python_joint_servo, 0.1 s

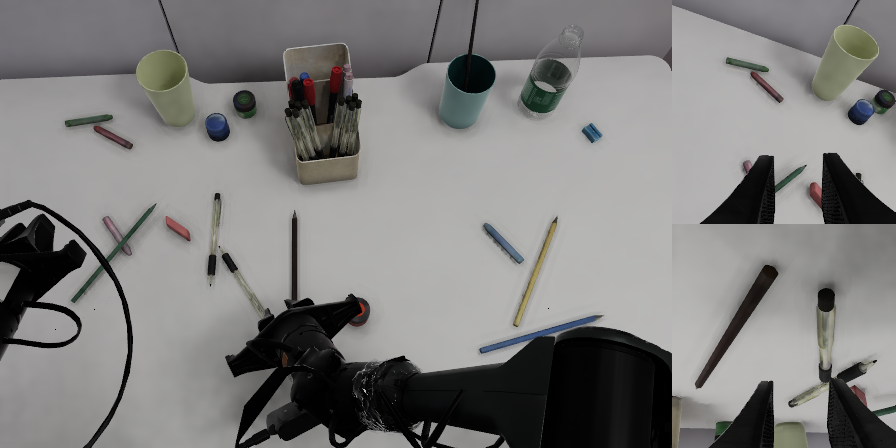R joints 72 114 -55 -78 29 -66, 224 59 63, 56 29 -78, -43 90 3, 21. L joints 2 46 -20 -23 5 4, 277 305 230, 87 0 -49, 17 -93 32, 21. Camera 18 0 838, 39 -2 -92, -4 -100 0
right.servo_j([1.252, 1.983, -0.967, -1.361, 0.502, -1.159])
right.gripper.move(0.021)
left.servo_j([0.029, 0.799, -0.353, -0.402, 0.089, 0.069])
left.gripper.move(0.021)

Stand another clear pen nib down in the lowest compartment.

right.servo_j([1.266, 1.957, -0.919, -1.494, 0.464, -1.077])
right.gripper.move(0.022)
